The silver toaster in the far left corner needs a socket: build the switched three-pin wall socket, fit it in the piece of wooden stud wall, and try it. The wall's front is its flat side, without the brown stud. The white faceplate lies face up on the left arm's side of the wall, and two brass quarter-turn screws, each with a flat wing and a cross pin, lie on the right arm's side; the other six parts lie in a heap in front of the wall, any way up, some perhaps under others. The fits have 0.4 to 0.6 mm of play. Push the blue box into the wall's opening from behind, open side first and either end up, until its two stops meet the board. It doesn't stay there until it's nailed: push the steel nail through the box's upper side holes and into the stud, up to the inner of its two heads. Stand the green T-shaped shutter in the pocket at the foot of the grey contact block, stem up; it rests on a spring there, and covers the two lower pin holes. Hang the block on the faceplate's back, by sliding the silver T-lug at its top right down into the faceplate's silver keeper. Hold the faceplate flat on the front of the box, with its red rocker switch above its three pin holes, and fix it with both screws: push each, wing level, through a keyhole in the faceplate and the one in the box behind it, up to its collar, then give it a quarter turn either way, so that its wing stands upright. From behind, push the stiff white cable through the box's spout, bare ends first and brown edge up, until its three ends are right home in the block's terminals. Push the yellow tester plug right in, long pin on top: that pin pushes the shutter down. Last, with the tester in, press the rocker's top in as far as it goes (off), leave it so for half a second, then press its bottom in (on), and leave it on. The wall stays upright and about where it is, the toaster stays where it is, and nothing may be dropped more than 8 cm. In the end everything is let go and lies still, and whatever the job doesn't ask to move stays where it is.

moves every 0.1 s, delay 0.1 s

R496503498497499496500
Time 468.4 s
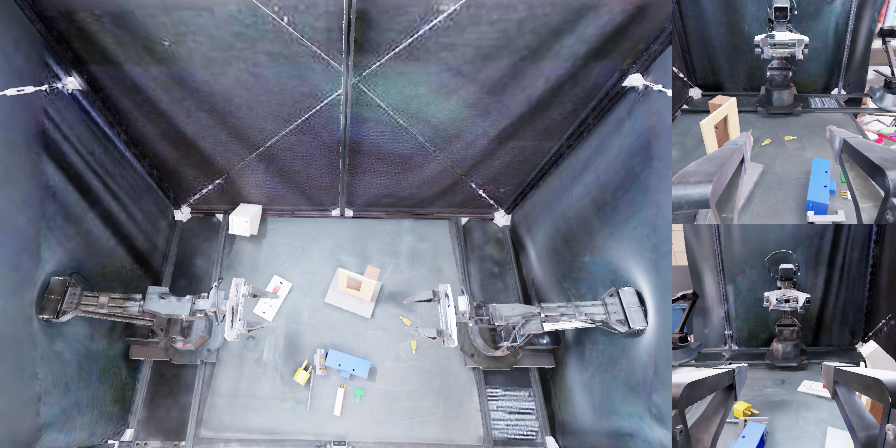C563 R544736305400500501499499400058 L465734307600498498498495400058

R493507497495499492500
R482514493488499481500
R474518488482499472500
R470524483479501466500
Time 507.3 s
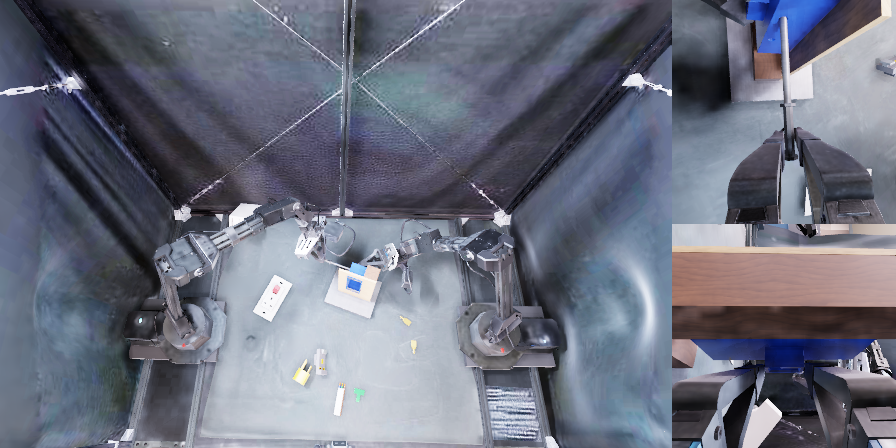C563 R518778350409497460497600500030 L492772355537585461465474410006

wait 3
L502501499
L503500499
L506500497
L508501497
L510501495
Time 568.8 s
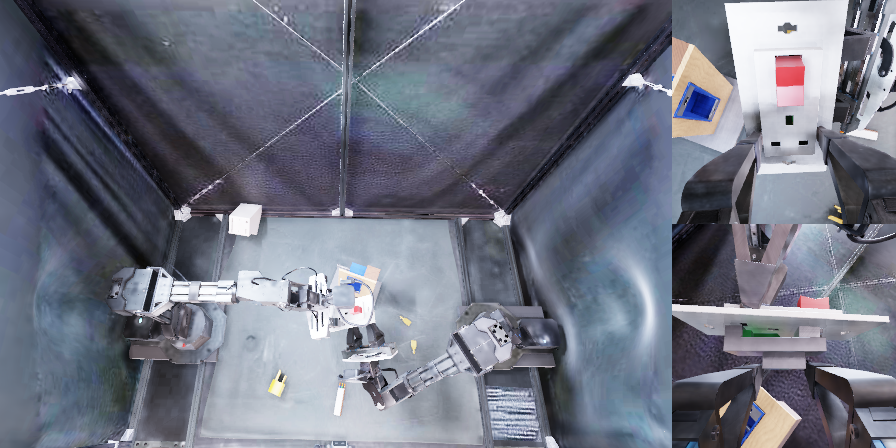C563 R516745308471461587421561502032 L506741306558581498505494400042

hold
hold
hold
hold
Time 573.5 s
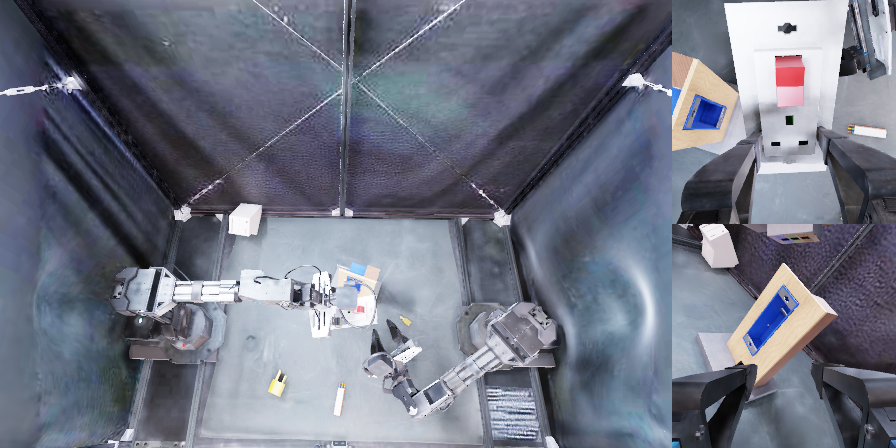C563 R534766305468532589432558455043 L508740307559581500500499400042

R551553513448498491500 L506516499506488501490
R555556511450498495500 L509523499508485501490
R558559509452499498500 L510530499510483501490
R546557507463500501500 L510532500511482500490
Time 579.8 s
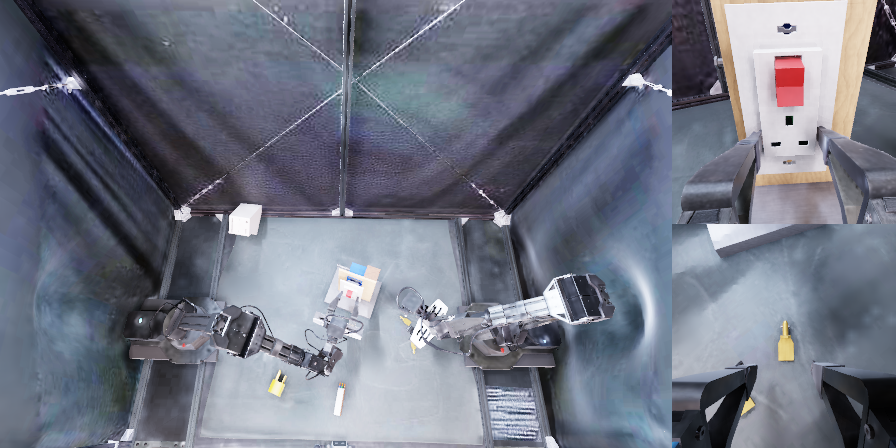C563 R562803314471592525437501422043 L513783331537501593593500463041

L503499507
L503499506
L503500505
L503499505
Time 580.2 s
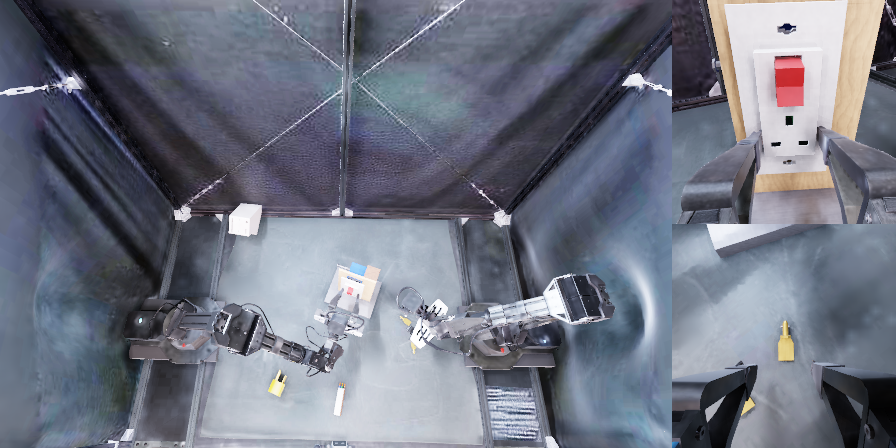C563 R562803314471592525437501422043 L513783333537501593593500463041

L503500505
L502500505
L502500505
L502499503
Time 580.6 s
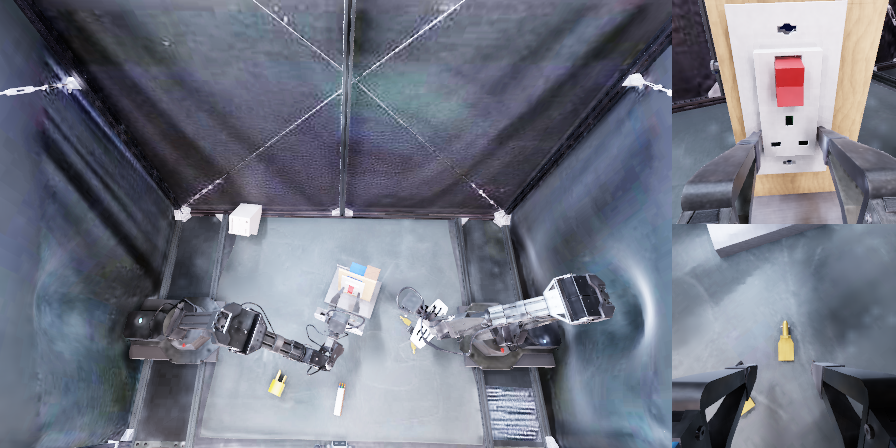C563 R562803314471592525437501422043 L513783334537501593593500463041

L502500503
L502500502
L502500502
hold
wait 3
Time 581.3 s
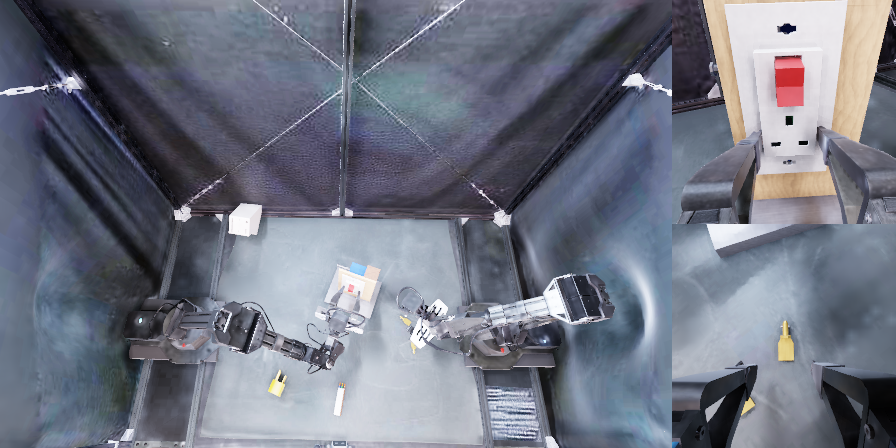C563 R562803314471592525437501422043 L514782335537501593593499463041

hold
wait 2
R498504501
R497509502 L500502499
R495515504 L500502499
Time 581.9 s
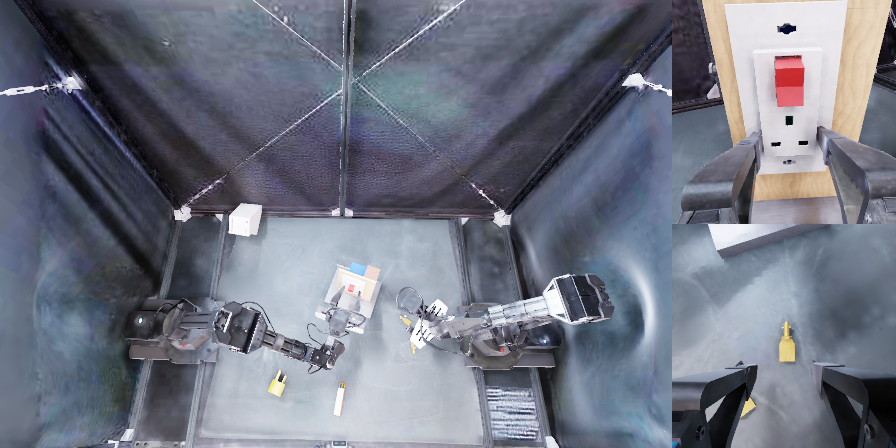C563 R561803314470592525437501422043 L514782335537501593593499463041

R496520506 L501503499
R497519505 L501503499
R498515504 L500502499
R499510503
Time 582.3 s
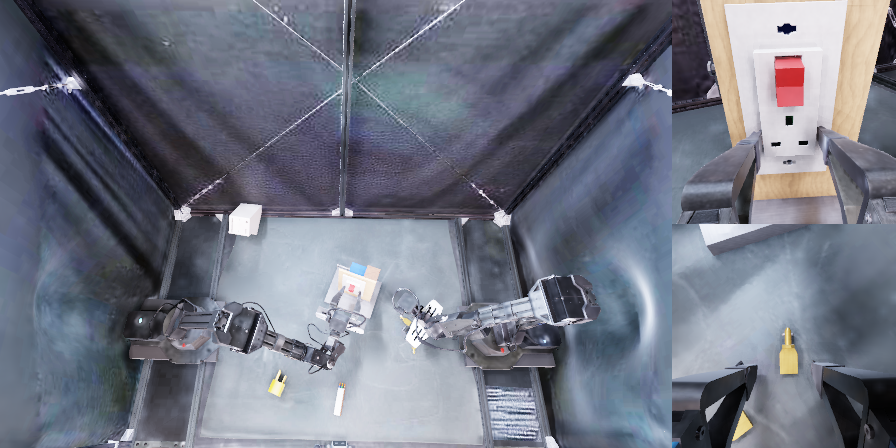C563 R560809315470592525437500422043 L514782335537501593593499463041

R500507503
R501504502
R502503502
R502502501
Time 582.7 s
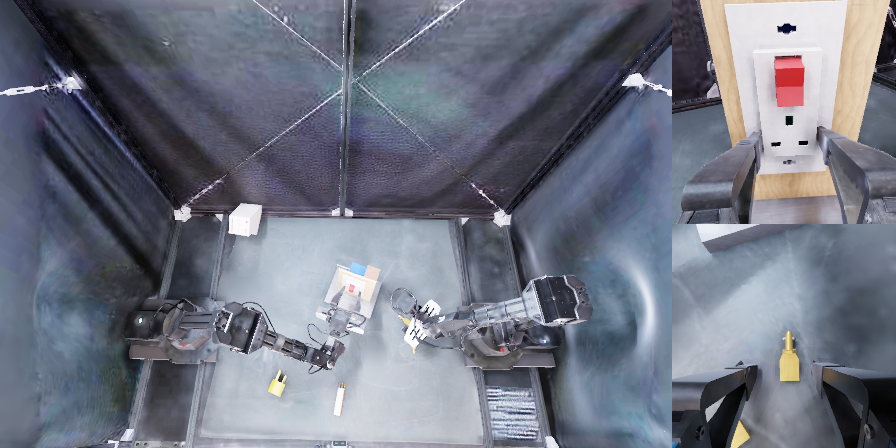C563 R559811316470592525437501422043 L514783335537501593593499463041

R502501501
R502501501
R502501501
R502501501
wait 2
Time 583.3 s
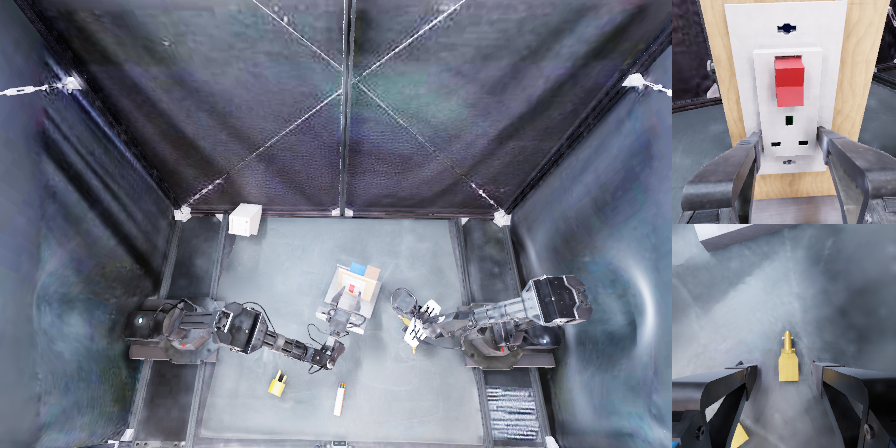C563 R559811316470592525437501422043 L514783335537501593593499463041

R501501500
R500502500
hold
hold
hold
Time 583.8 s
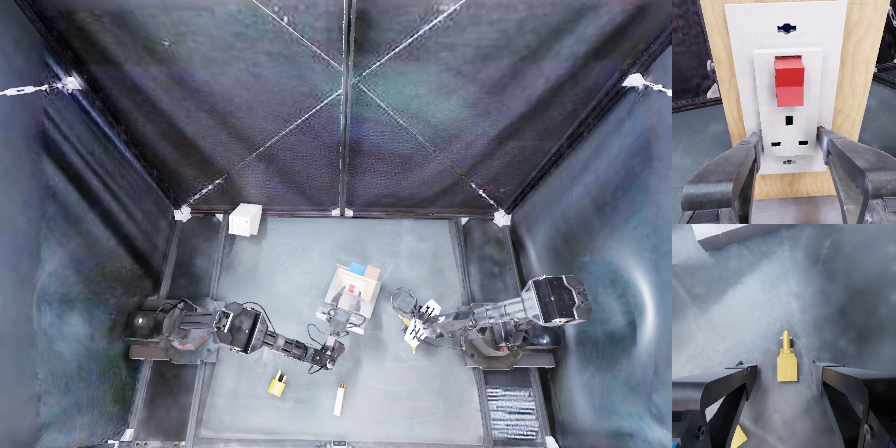C563 R559812316470592525437501422043 L514783335537501593593499463041

hold
R501502500
R500503499
R500502500
hold
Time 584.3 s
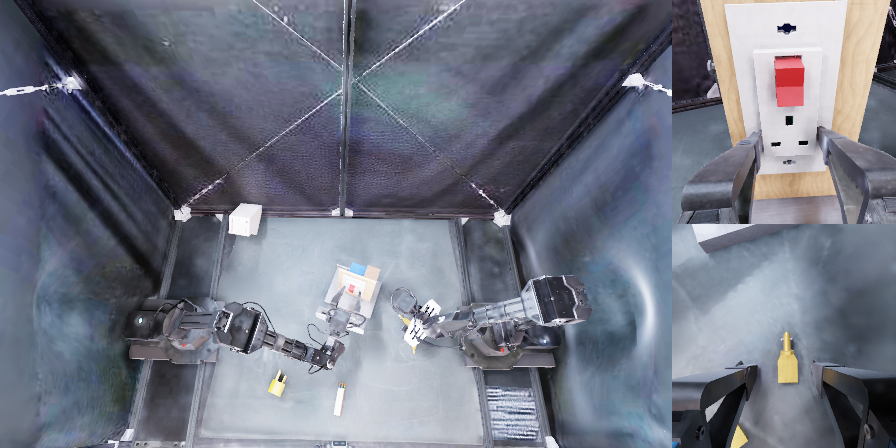C563 R559812316470592525437501422043 L514783335537501593593499463041

R500502499
R500502499
R501502499
R501502499
R501502499
R501502499
R501502499
R501502499
R500502499
R500502499
R501502499
R501502499
R501502499
R501502499
R500502499
R501502499
R501502499
R500502499
R501502499
R501502499
R501502499
hold
R500500499
R500500499500500499460
R501501499500500499460
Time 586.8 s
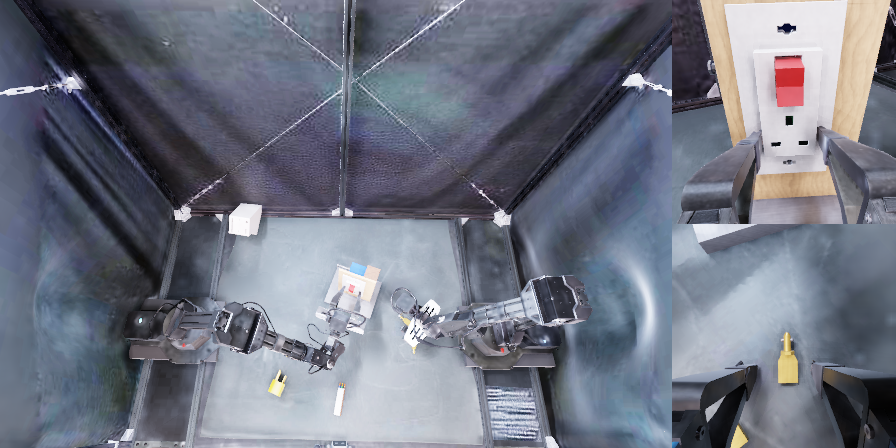C563 R559812316470592526437501422035 L514783335537501593593499463041

R500501498499500500472
R498499498499499500485
R499499498499499500486
R499500497499499500486
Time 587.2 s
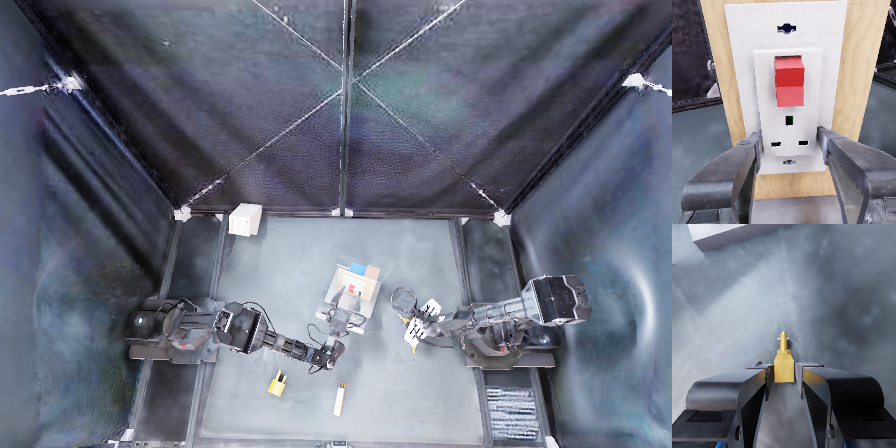C563 R560812317471592525437501423015 L514783335537501593593499463041

R499500498
hold
R499500498
R499500498
R499500498
R499500498
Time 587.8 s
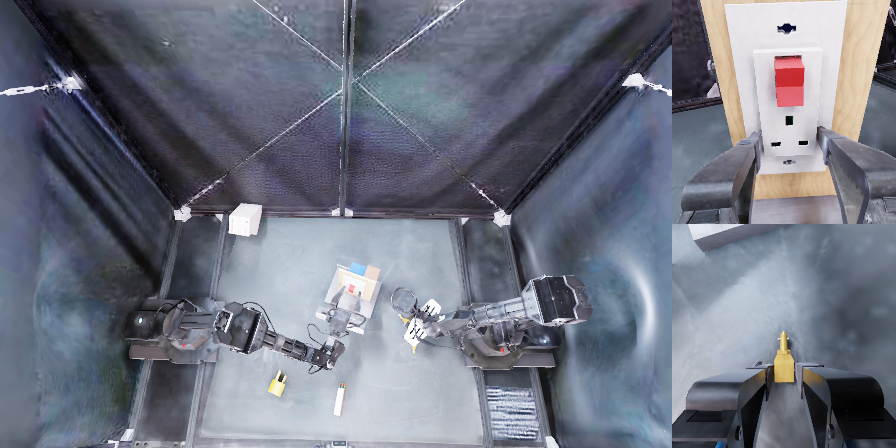C563 R560812317471592525437501423015 L514783335537501593593499463041

R499500498
R499500498
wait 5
R499497499
R499493499
R498482500 L500499501
R496470500
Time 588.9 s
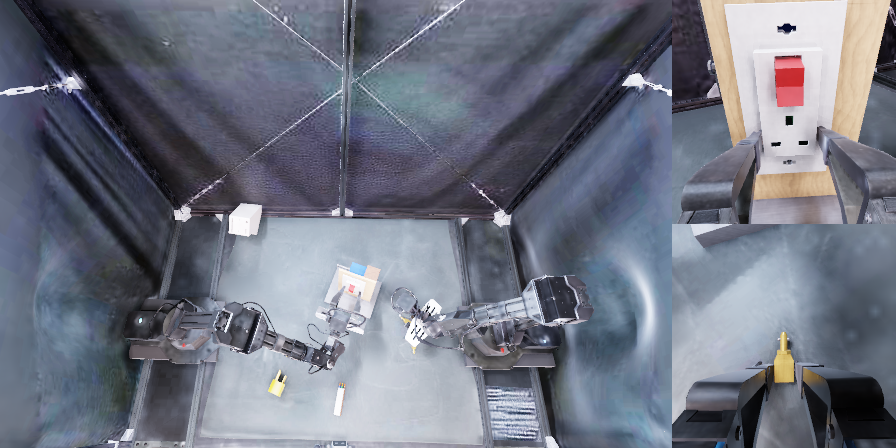C563 R560811316472593524438502422015 L514783335537501593593499463041

R484450499499510503490
R473436497497519505490
R460431493494528505490
R452432491492534505490
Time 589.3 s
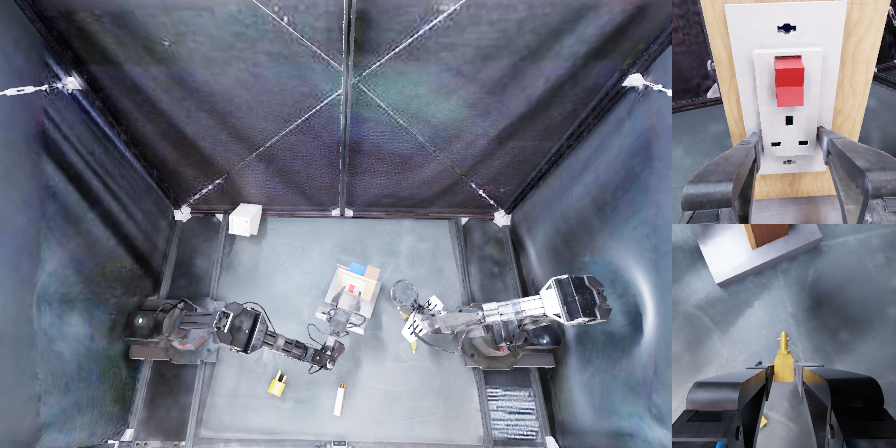C563 R556796316475593527426499433015 L514783335537501593593499463041

R448438493491535503490
R448443494491534502490
R450447497491533501490
R452450501491533500490
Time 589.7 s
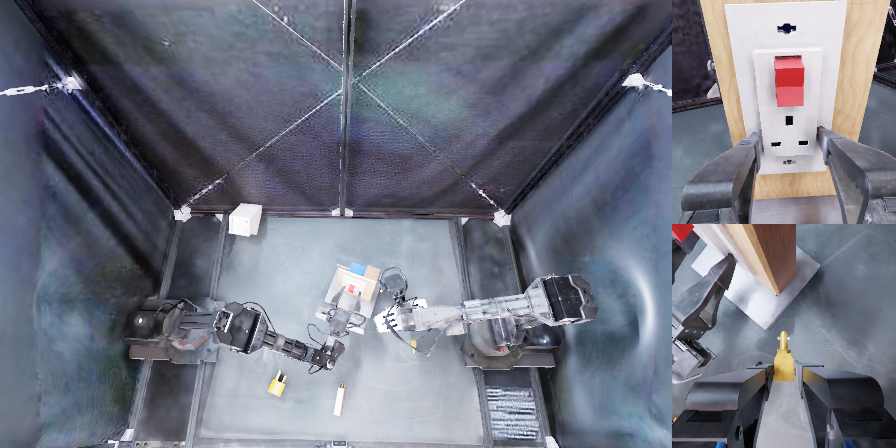C563 R539776314485595526405493470015 L514783335537501593593499463041

R456454510493532499490
R460457518494532498490
R461470524498530496490
R462481530501528494490
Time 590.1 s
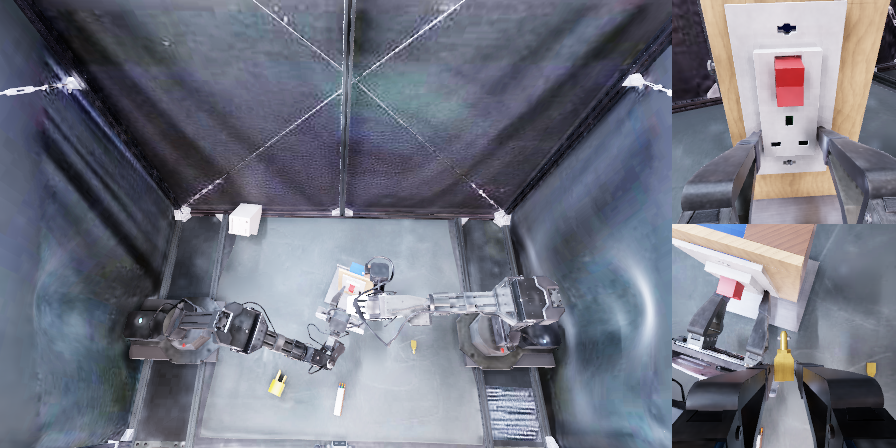C563 R524764316498598521401496510015 L514783335537501593593499463041

R468495527503520494490
R474502524503513496490
R482501517502507499490
R489497512502504501490
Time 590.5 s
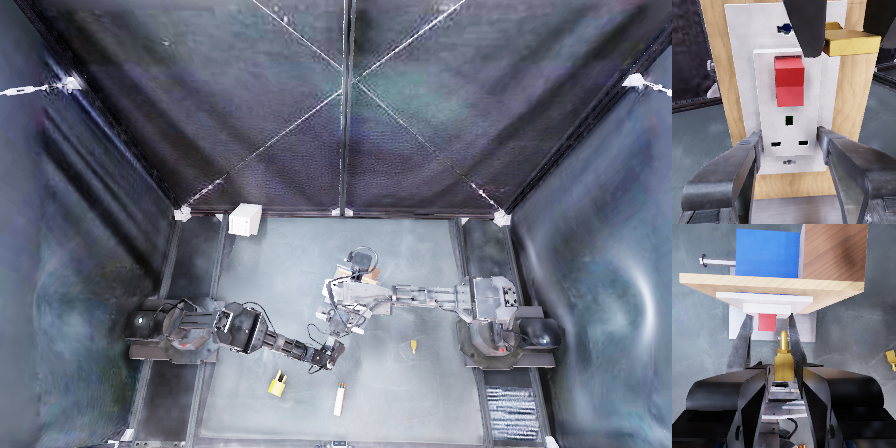C563 R514766323512597522405505531015 L514783335537501593593499463041

R494492507502502503490
R497490504502501503490
R498489504502501503490
R499488504501501503490
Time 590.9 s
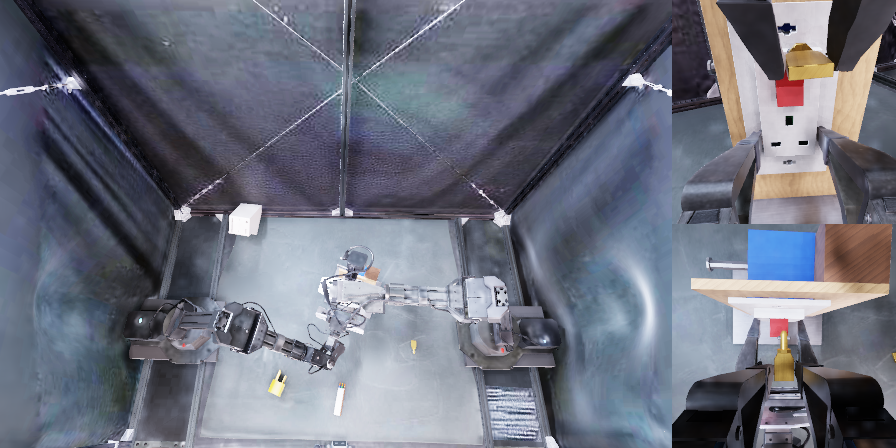C563 R512767325513597522406505533015 L514783335537501593593499463041

R499488503501501503490
R499489503501501503490
R499489503501501503490
R499490502
R500493502
R500495501
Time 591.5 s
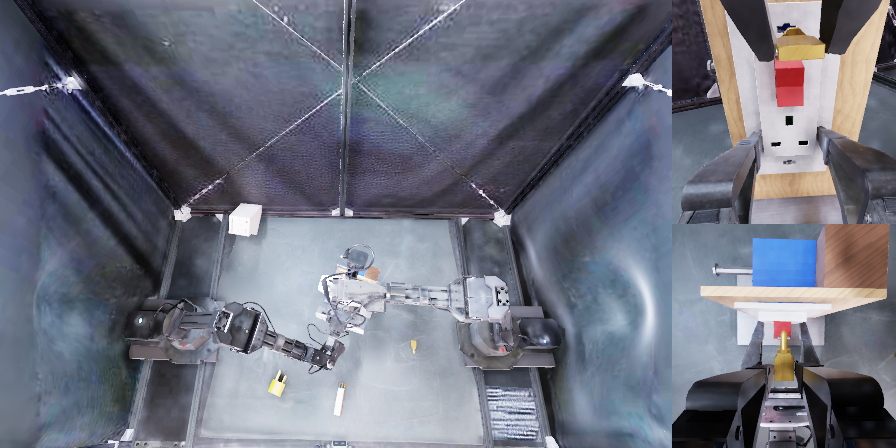C563 R511765326511597523406503534015 L514783335537501593593499463041

R500498500
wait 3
R501501501
R501501503500501501490 L500499500
R502503506
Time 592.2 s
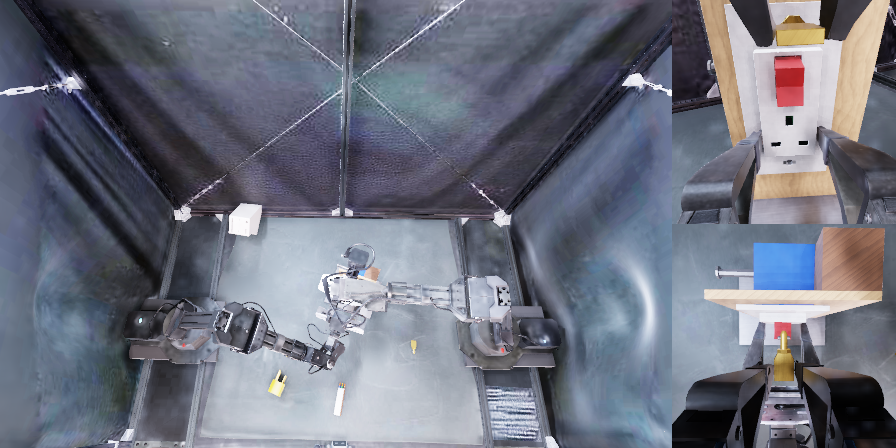C563 R511764326510597523406502534015 L514783335537501593593499463041

R504505508500502500490
R504505506
R504504505
R503504502
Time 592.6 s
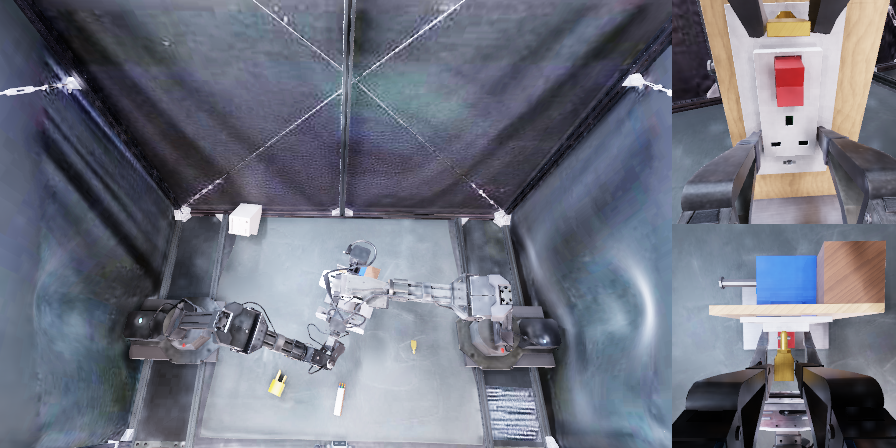C563 R511764328509597523407500536015 L514783335537501593593499463041

R503505501
R503504500
R503504500
R503504500
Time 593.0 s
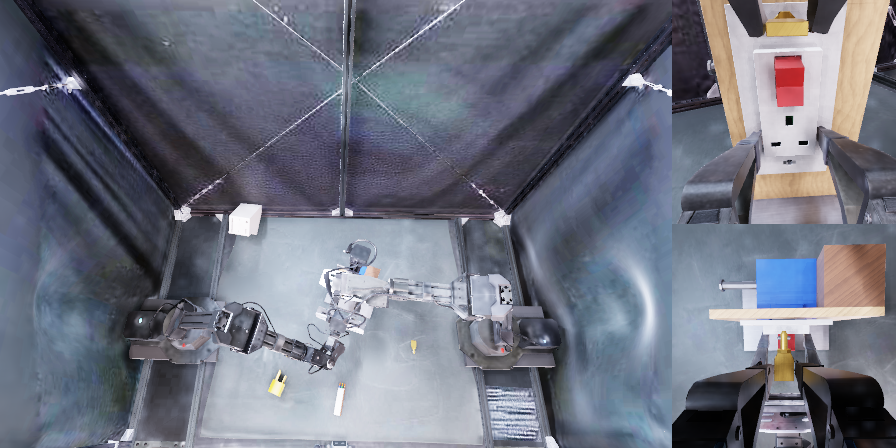C563 R512764329509597523407500536015 L514783335537501593593499463041

R502504500
R502502500
hold
hold
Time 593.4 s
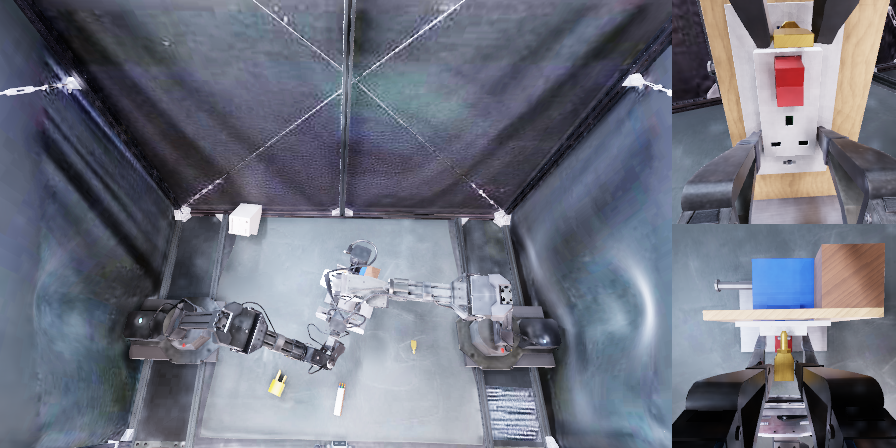C563 R512765329510597523407501536015 L514782335537501593593499463041

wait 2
R500500500
hold
R500499502
R500500503
R501500504
R501500504
R501500504
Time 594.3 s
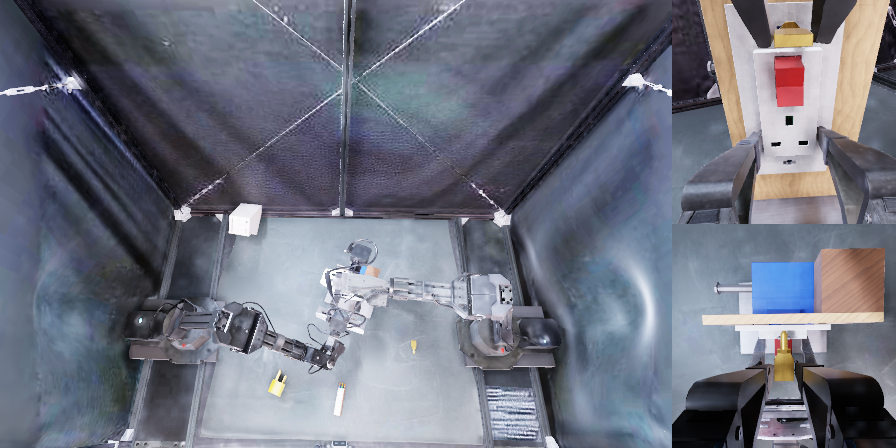C563 R513765329510597523407501536015 L514782335537501593593499463041

R501500504499500500490
R501500503
R501500503
hold
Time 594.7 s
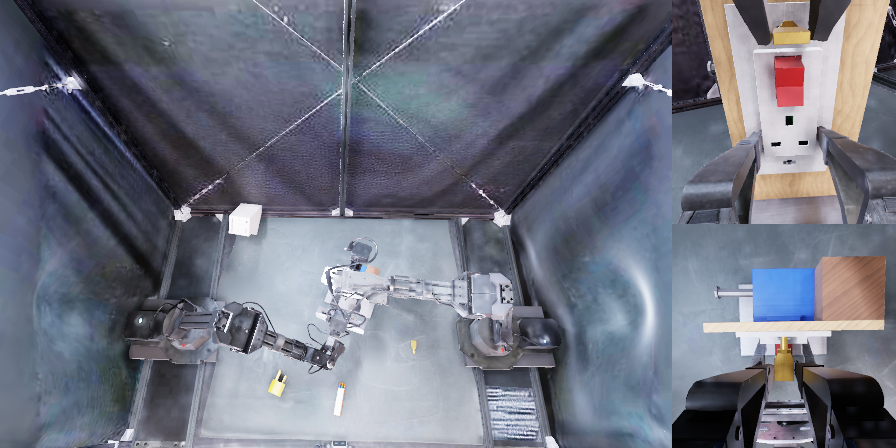C563 R513765331510597522407501536015 L514782335537501593593499463041

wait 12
R500500500
R500500502
R501500504
R502500505
R502500505
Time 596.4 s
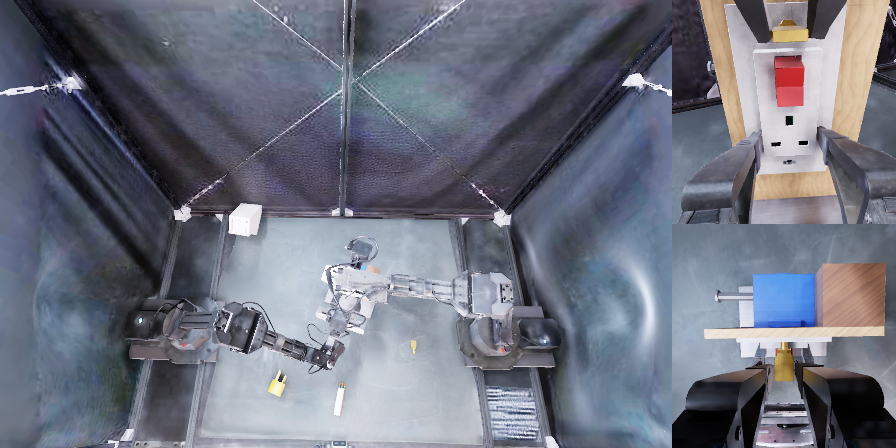C563 R513765332510597522407502536015 L514782335537501593593499463041

R502500505
R502500504
R501500503
R501500502
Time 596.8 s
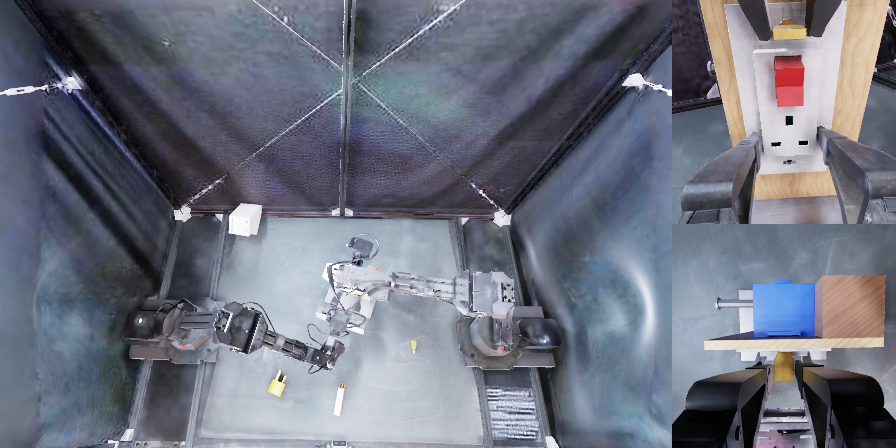C563 R514765333510597522407501536015 L514782335537501593593499463041

R501500502
R501500502
R501500502
R501500502
R501500502
R501500502
R500500502
R500500502
R500500502
R500500502
R500500502
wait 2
R500500501501501501490
R500500502502501502490
R500500501503500505490
R501501500504500506490
R500500500504500508490
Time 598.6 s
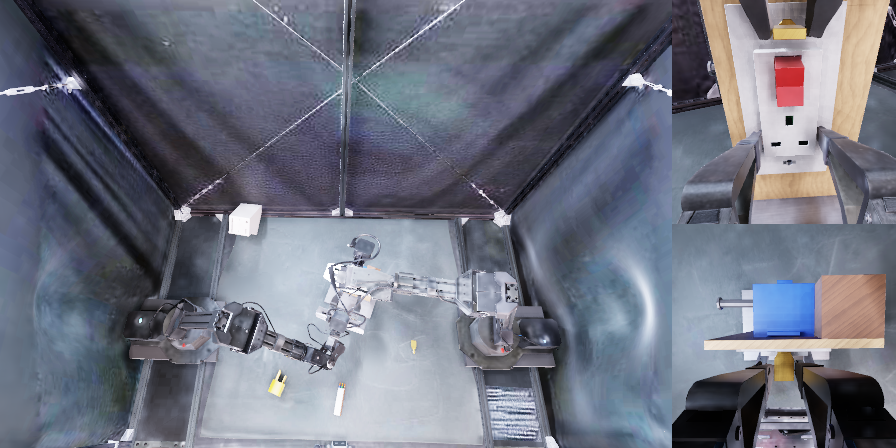C563 R514765333506597523407497536015 L514782335537501593593499463041

R500500499505500508490
R501500500505500509490
R500500499505499509490
R500500499505499509490
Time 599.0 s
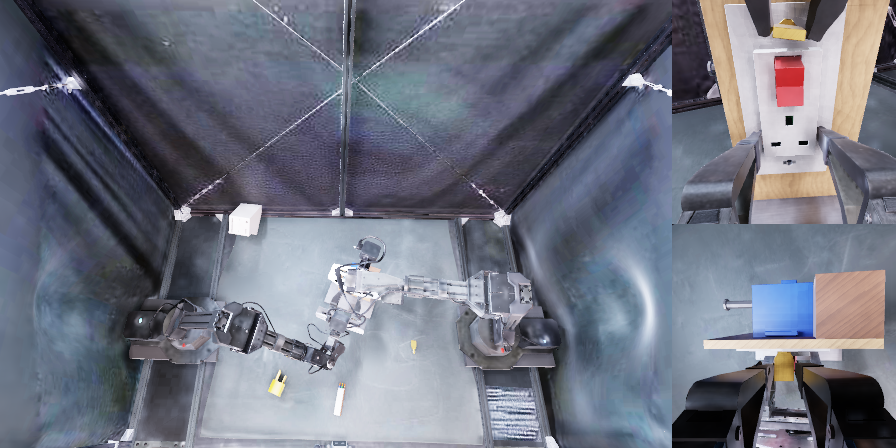C563 R514765333497596527408487536015 L514782335537501593593499463041

R500500500505500509490
R501501500505500509490
R501501500505500509490
R501500499505499510490
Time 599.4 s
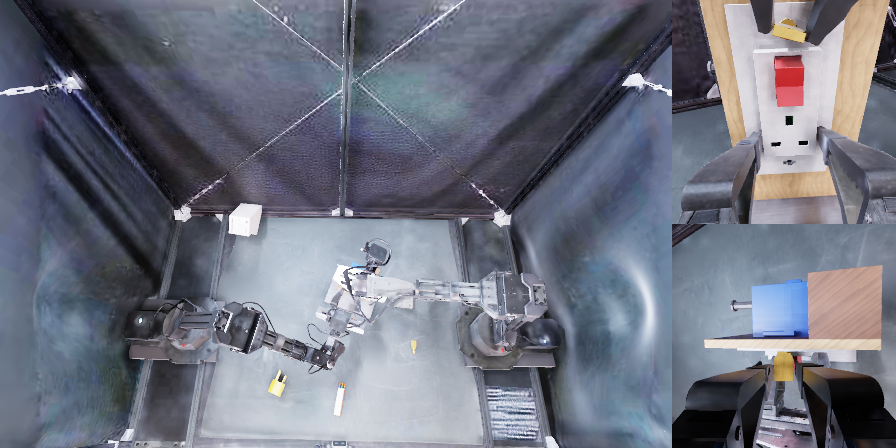C563 R513765333484594532411473536015 L514782335537501593593499463041

R501501499505499510490
R501501499505499510490
R501501499505499510490
R501501499505499510490
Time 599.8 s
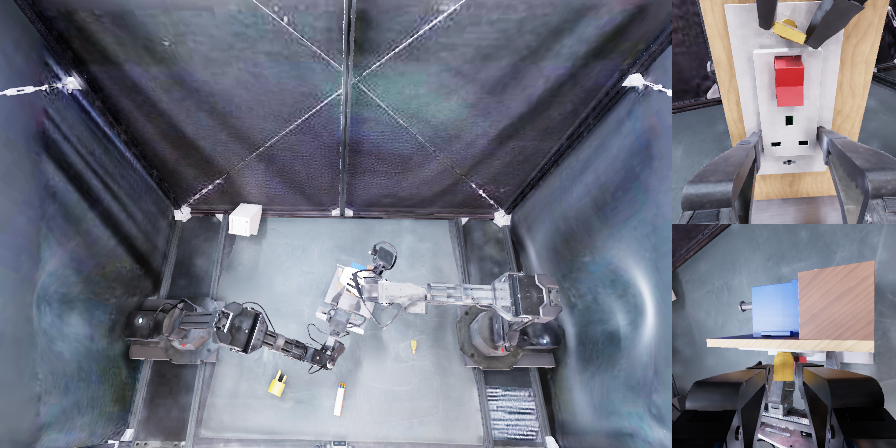C563 R513765333474590536414461534015 L514782335537501593593499463041

R501502500505499510490
R501502499505499509490
R501501499506499510490
R501502500506499510490
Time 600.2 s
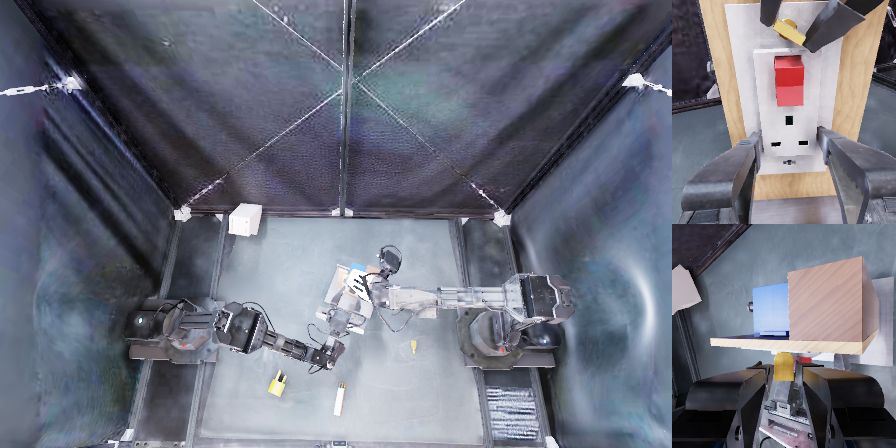C563 R513765333461582541422447532015 L514782335537501593593499463041

R501502500506499510490
R501502499505499510490
R501502499505499509490
R502502499505499508490
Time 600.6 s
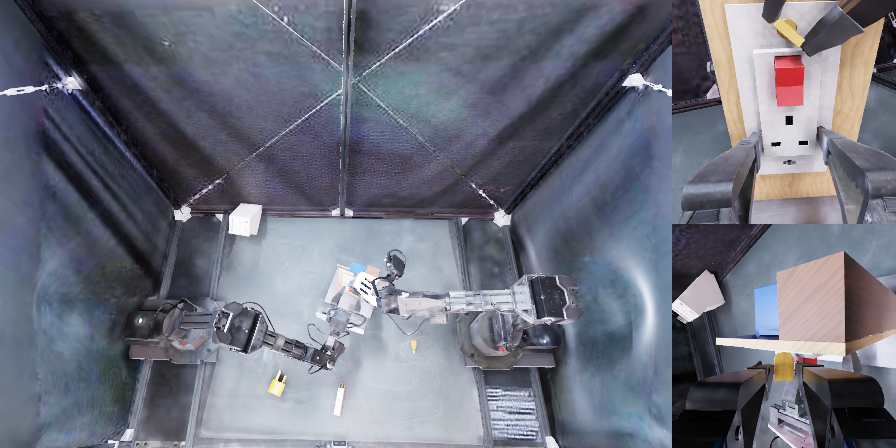C563 R513765333450574545430435529015 L514782335537501593593499463041

R502502500505499507490
R501502500504499506490
R501503500504499505490
R502503500504499504490
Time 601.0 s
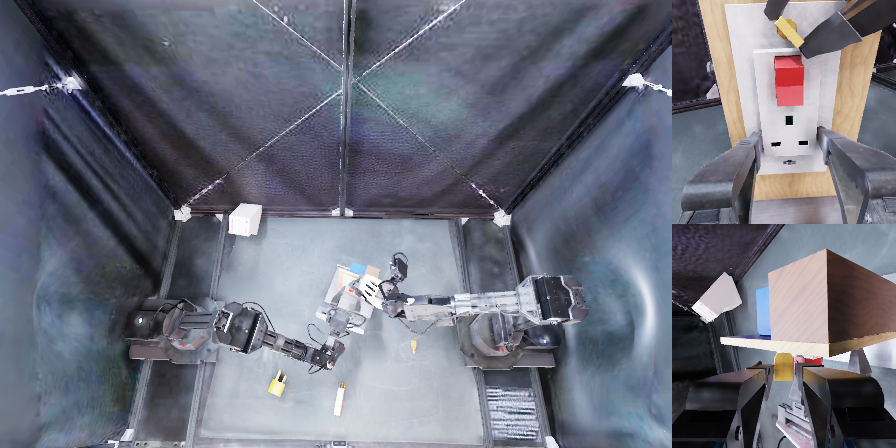C563 R513765333442566548438426527015 L514782335537501593593499463041

R502503500503499502490
R501503500
R501502500
R501503500
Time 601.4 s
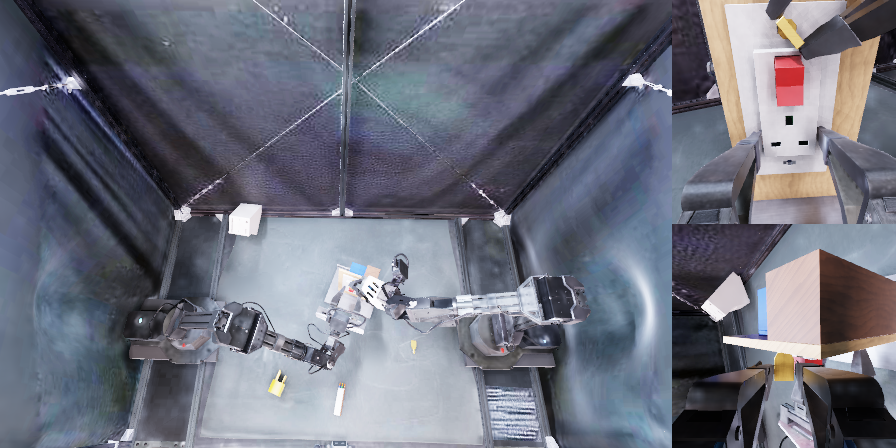C563 R513765333439563549440424524015 L514782335537501593593499463041

R501503500
R501503500
R501502500
R501503500
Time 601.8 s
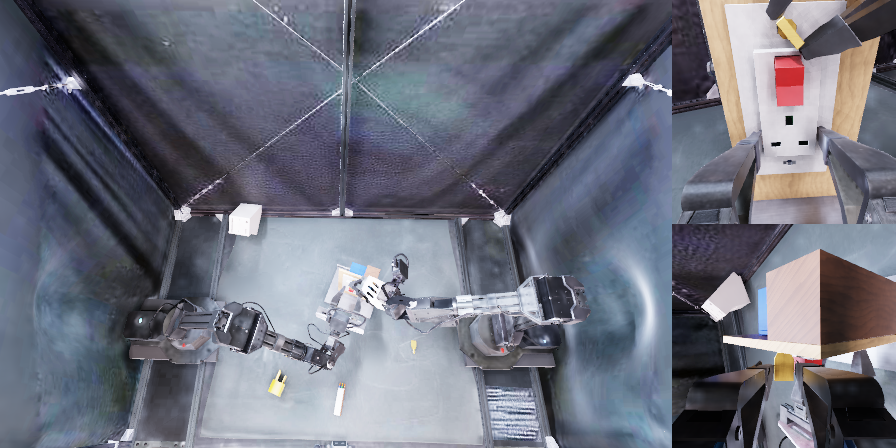C563 R513765333439563549440423524015 L514782335537501593593499463041

R501502500
R501502500
R501503500
R501502500
R501502500
R501502500
R501502500
R501502500
R501502500500500499514 L500500500500500500516
R501503500500501499513 L500499500500500500516
R501502500500500499511 L501499500500500500515
R499503498
R499503498
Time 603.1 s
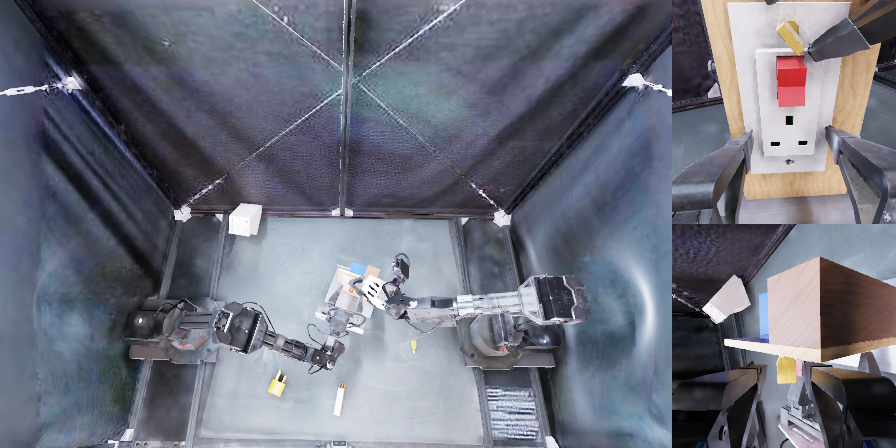C563 R514764334440563550440423524027 L514783335537501593593499463056

R499503498
R499503498
R501500497 L500500497
R504497495 L498499493
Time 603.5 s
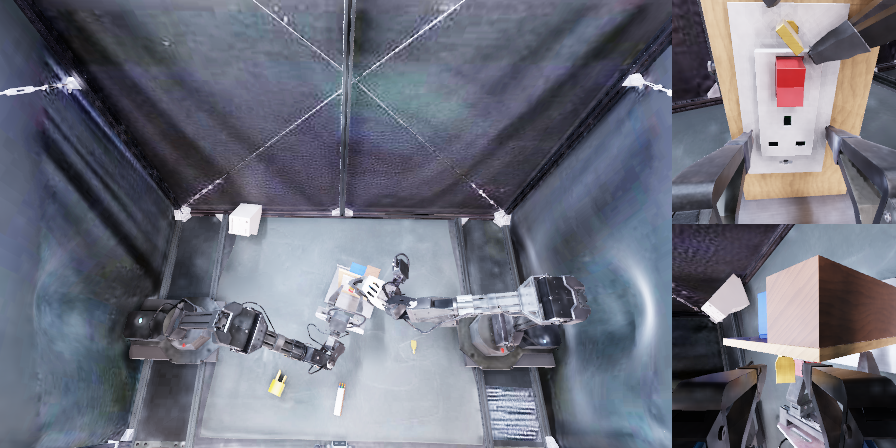C563 R514765334440563549440424524027 L514783335537501593593499463057

R512490489 L495498484503500506500
R518482482 L492497477505500512500
R531494469494493492515 L493492476512502528500
R541512457487485484514 L495487481517502540500
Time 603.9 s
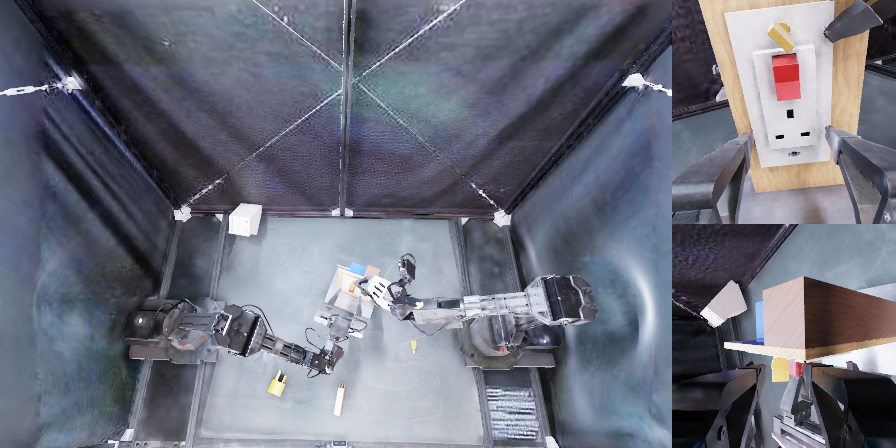C563 R519763332443565550437426525031 L513782331536500593592513464057

R545527456481482479508 L493486486520501547460
R544534459477483477500 L491487488521500548460
R543538468474484476500 L490487487521499547471
R542540473471484476500 L489486486521499547490
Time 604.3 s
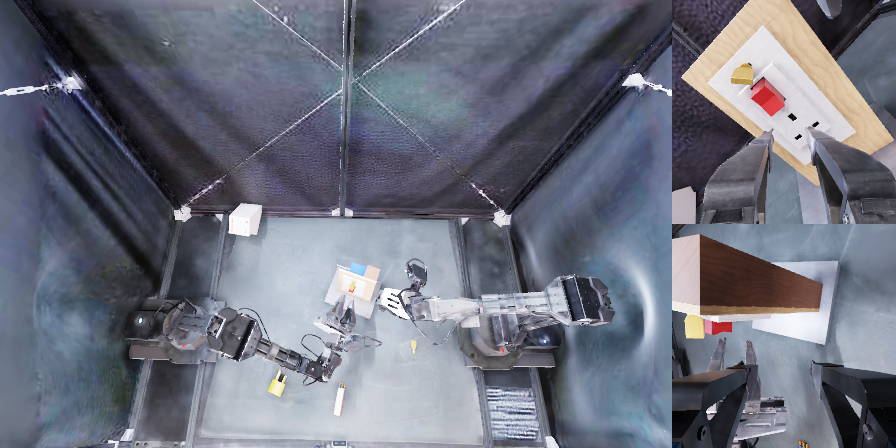C563 R536772319457587523414452519042 L511777326537499593566570474020

R541540478467484478500 L491485489521499548500
R541541479464484479500 L493484492520499548500
R540541481460483481500 L496483495519499548500
R540541482457482483500 L498483497518499548500
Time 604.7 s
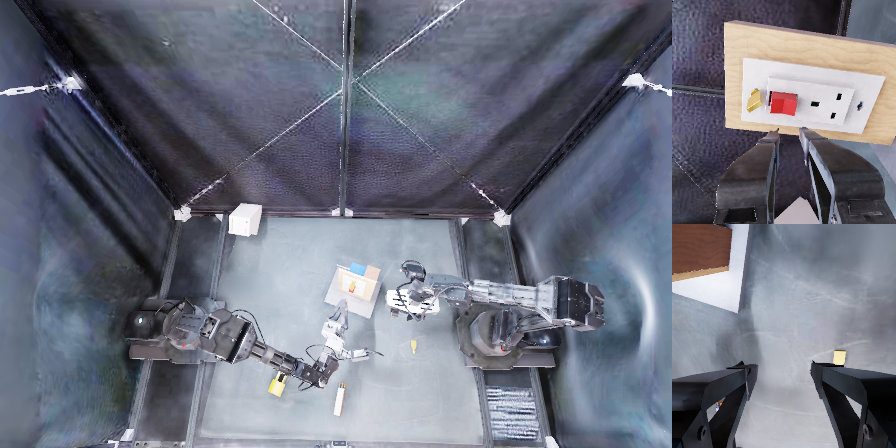C563 R550785314481597487402482509042 L509772323537498593517598496015

R532538481462486488500 L499482499517499548500
R525535479469490492500 L500483500517499548500
R513527478483495496500 L501485501515499543500
R505521480492499498500 L502487504514499539500
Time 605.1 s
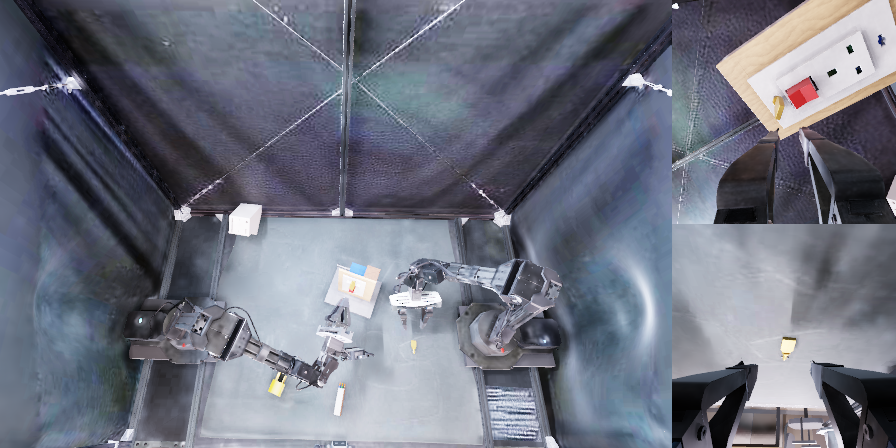C563 R563801308505581441400500491042 L509765323536499593448583520015

R500511487 L505492509508499523500
R499505491 L507496515502499508500
R499501493 L505498515
R499500494 L503498509
